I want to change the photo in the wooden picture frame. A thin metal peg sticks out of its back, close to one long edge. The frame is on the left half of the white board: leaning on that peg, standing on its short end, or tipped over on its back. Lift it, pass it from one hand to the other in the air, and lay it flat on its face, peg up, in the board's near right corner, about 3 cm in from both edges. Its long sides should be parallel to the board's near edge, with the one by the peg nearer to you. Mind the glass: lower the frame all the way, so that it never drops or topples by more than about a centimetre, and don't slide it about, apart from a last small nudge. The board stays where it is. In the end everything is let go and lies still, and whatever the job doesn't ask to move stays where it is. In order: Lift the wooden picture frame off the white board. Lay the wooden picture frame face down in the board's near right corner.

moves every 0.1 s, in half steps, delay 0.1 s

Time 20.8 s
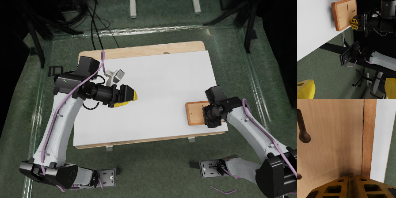C570 R569709299496600504510504401006 L485652302583555497555417495068

R508500491 L500506500
R507500492 L500506500
R505500493 L500504500
R505500493
R503500494
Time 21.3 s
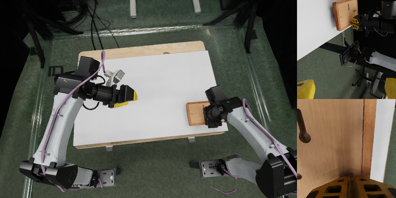C570 R570709298498600504510504401006 L485653302583555496555417496068

R504500495
R504500495
R504500495
R504500495
R502500496
R502500496
R502500496
R502500496
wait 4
R502506496
R500510496496498498495
R501516497
R500520500
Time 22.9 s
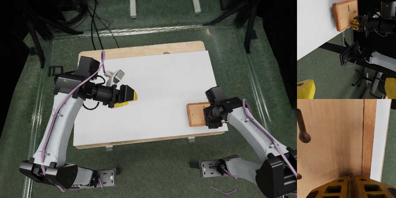C570 R571709297499600502510502401006 L485652302583555496555417496068

R501530502497498499495
R500536504498496501495
R498538508
R497538511
R495534512
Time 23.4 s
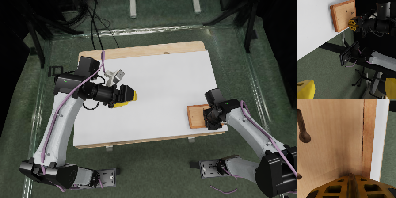C570 R572714296499600500510500401006 L485652302583555496555417496069

R495530512500496504495
R495524512
R494518510
R492516507
R494514506499500503495
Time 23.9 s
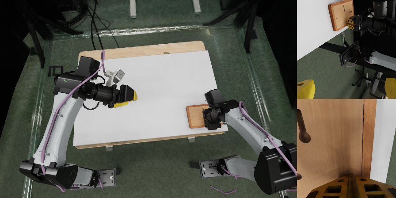C570 R572716297499600501511501401006 L485653302583555496555417496069

R494512506
R495510507
R495510507
R494510506
R492510507
R494510506
R494510506
R494510506
R494510506
R494510506
R494510506
R494510506
R494510506
R493510504
R493510504
R493508504501500502540
R496506505501500502540
R497498502501500502534
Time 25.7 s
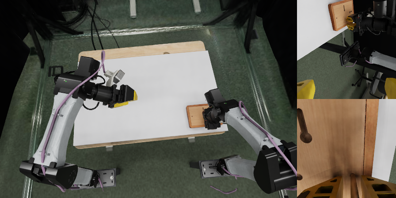C570 R572717298498600502511502401044 L485652302583555497555417496069

R498486497498500501508
R497470495
R497452495
R497426495
R498408489
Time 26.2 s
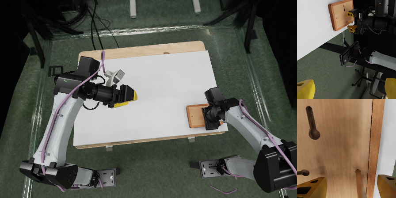C570 R571713300498600503511503401052 L485652302583555497555417496069

R500402484
R501406478
R503430473493500500500
R504448470490500499500
R504468470491500501500
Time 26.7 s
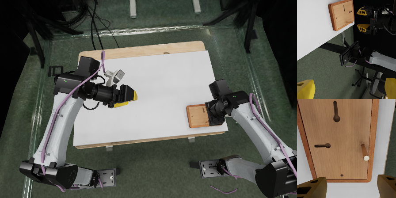C570 R571699301498600505511505401052 L485652302583555497555417496069

R503476477493500500500
R501482481
R499482487
R498482489
R499482491
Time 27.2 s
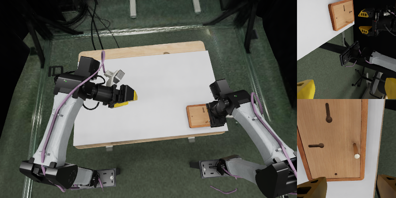C570 R571698299498600501511502401052 L485653302583555497555417496069

R499482491
R499484491
R499484491
R499484491
R498484489
R497484490
R498484489
R499484491
R499484491
R499484491
R499484491
R499484491
R498484489
R498484489
R498484492
R499486494
R499486494
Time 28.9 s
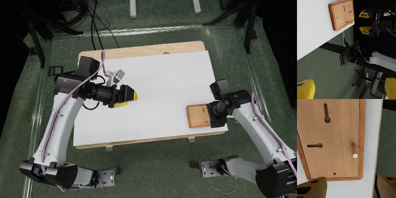C570 R572697299498600501511501401052 L485653302583555496555417496069

R499488494
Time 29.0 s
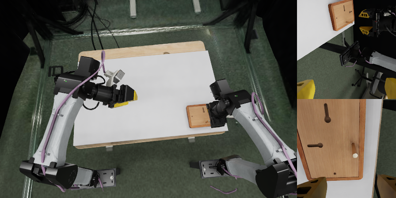C570 R572697299498600501511501401052 L485653302583555496555417496069

done
